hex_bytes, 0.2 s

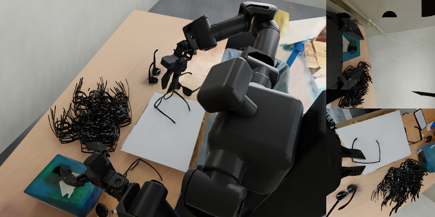R 25 858 840, -29 95 -13, -70 -12 70, 26. L -311 749 406, -82 25 52, 54 2 84, 108. Camera 1008, 0 77 64, 100 -1 0

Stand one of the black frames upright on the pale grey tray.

8127F18437F68047EBC4D800800800800800800000
